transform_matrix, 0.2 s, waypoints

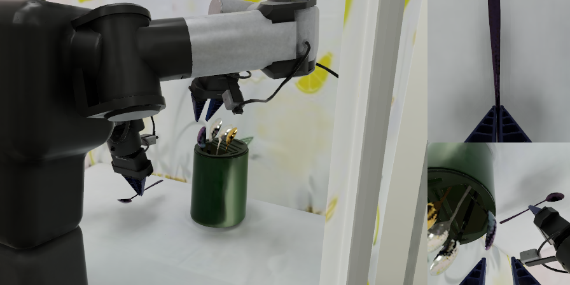R 434 -106 295, 11 35 -93, -84 53 10, 27. L 408 83 59, 34 -2 -94, -2 -100 2, 5. Camera -531 -649 634, 83 44 -34, 47 -88 0
right matrix: -0.529 -0.841 0.110 0.434 -0.772 0.531 0.350 -0.106 -0.353 0.100 -0.930 0.295; gripper: 0.027
left matrix: 0.941 -0.019 0.338 0.408 -0.011 -1.000 -0.024 0.083 0.338 0.019 -0.941 0.059; gripper: 0.005

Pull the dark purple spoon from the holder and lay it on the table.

right matrix: -0.564 -0.821 0.087 0.439 -0.741 0.549 0.386 -0.116 -0.365 0.153 -0.918 0.291; gripper: 0.028
left matrix: 0.932 -0.006 0.362 0.405 -0.004 -1.000 -0.005 0.085 0.362 0.003 -0.932 0.049; gripper: 0.000
